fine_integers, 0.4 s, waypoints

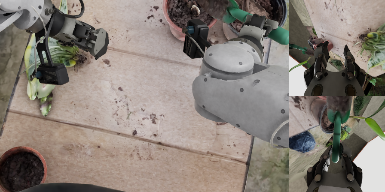R 543 -152 224, 68 -27 -68, 72 11 68, 23. L 459 173 117, -1 -64 -77, 0 77 -64, 45. Camera 202 -6 1024, 19 5 -98, 25 -97 0
54325,-15230,22402,16646,16629,4068,2296,45933,17274,11706,-63,-29509,10630,4456

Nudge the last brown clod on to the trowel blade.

46596,-14728,19786,21537,17957,4474,0,45937,17302,11705,-67,-29498,10641,4503
